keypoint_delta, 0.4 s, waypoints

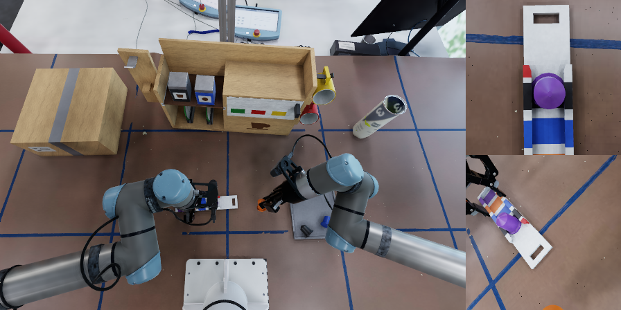R 120 746 102, -54 82 -16, 54 49 69, 25. L -131 794 103, 0 100 -1, 6 -1 -100, 47. Camera 811, 2 94 34, 100 -2 0

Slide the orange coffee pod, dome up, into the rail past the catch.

R446517496482488537438452514 L500500500498500541503500460
